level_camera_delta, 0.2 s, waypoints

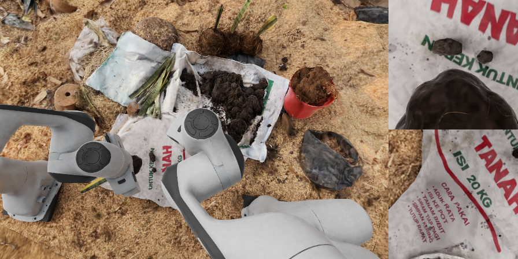R 17 715 130, 1 100 -1, -86 1 51, 77. L -222 788 87, 0 100 4, 42 4 -91, 67. Camera 923, 0 96 26, 100 0 0

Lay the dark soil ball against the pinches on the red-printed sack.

R500500500500500500501 L520530502495499500497
